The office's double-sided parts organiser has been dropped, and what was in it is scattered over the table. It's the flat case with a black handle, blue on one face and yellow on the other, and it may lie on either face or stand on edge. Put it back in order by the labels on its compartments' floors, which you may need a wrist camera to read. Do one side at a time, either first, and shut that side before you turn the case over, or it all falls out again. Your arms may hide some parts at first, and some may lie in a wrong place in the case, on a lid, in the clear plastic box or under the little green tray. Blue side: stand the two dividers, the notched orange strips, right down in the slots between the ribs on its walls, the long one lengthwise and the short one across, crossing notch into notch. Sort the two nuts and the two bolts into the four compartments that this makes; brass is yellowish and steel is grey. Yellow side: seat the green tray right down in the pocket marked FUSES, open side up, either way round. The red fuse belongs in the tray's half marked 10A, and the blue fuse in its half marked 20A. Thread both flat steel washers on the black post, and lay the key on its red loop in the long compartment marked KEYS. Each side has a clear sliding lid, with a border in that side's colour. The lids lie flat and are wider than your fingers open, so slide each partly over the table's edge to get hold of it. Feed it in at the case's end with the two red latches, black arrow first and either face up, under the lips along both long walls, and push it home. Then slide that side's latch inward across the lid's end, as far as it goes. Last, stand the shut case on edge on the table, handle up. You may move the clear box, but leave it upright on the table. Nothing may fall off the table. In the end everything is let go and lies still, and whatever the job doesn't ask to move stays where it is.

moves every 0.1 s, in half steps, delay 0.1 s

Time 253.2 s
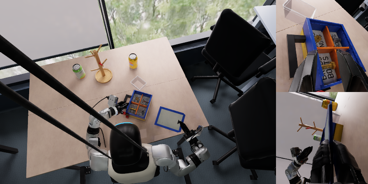C562 R552739322447493585519596520004e547737260 L477734350569537562572454447026e431735289

R350420541560436517497 L439460450535516428500
R354424541558448517497 L426454445542516420500
R358426541556458517497 L422448444546518419500
R360430546555472511497 L416454442544516419500
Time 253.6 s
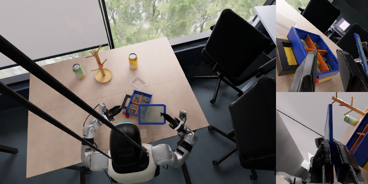C562 R526726331424463553497584554004e544740271 L468729340582493556542440432026e427739274

R361434552554484506497e436516579 L417462438540518418500
R362436558552496502497e429508574 L443478457525510447500
R364434560550506500497 L466490480511502475500
R409456539532506500497 L487498492503500494500
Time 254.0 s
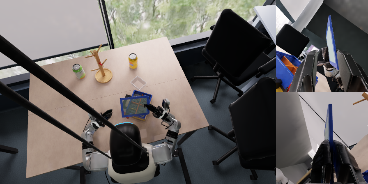C562 R502715340421447532489563577004e534744284 L458723332575451543511445417026e429741269

R456478517516504498497 L492502497
R490494503 L494502497
R492490499506498501497 L494502497
R492488499506498503497 L496502498
